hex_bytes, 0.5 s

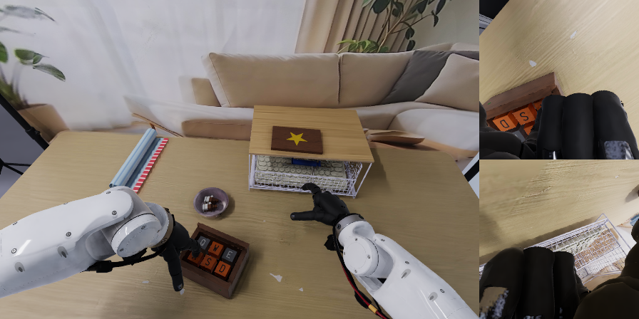R 190 656 433, -79 53 32, -41 -6 -91, 90, tips -38 -89 213, -21 -207 211, -20 -127 106, -7 -125 94, 13 -116 90. L -164 619 249, -2 83 -56, 13 55 82, 90, tips -59 97 206, -42 218 207, -19 130 106, -5 129 94, 12 123 88. Camera 719, 0 72 70, 100 1 0

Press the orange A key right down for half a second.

7F77F68008008008000FA8008008008008008008008008008008008008008008007CA79D75180A803807000800800800800800800800800800800800800800800800
